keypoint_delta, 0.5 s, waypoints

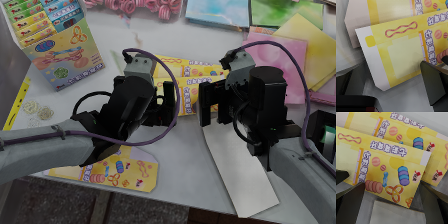R 106 656 305, -43 56 70, 90 20 39, 87. L -25 666 302, 38 57 73, 93 -27 -26, 87. Camera 697, 0 92 39, 100 0 0

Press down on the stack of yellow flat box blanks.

R488499500497497500505501501 L515495503508496497502503501
